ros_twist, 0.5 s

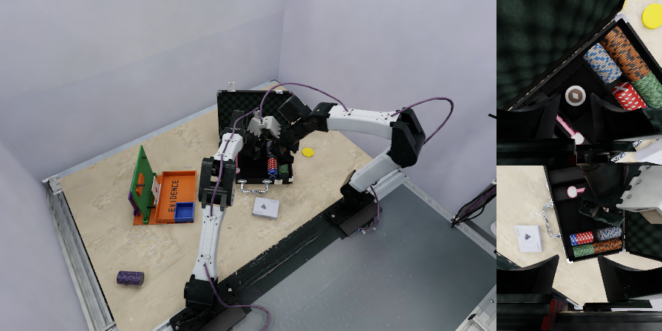R 267 -183 140, 43 35 -83, 70 -71 7, 85. L 411 -161 33, 18 -66 -73, -97 -25 -1, 61. Camera -248 336 980, 50 -36 -78, -58 -82 1

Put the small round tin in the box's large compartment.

right_twist: {linear: {x: 0.000, y: 0.000, z: 0.000}, angular: {x: 0.00, y: 0.00, z: 0.00}}
right_gripper: {position: 0.085}
left_twist: {linear: {x: 0.000, y: 0.002, z: 0.016}, angular: {x: -0.02, y: -0.01, z: 0.00}}
left_gripper: {position: 0.029}
